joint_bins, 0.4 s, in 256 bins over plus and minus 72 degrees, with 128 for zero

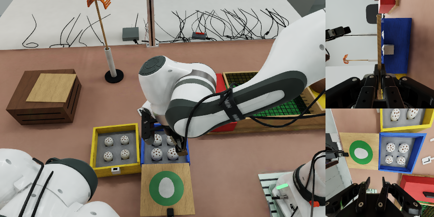R joints 25 4 48 -124 0 110 -17, 124 -83 214, -13 -26 -96, 99 -1 -13, 45. L joints -98 61 -32 -88 82 57 -64, -58 -24 107, 100 -3 -4, -4 2 -100, 6. Camera -195 7 869, 60 -4 -80, -7 -100 0

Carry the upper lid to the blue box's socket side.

128 128 128 128 128 128 128 131 127 130 130 130 128 128 128 0
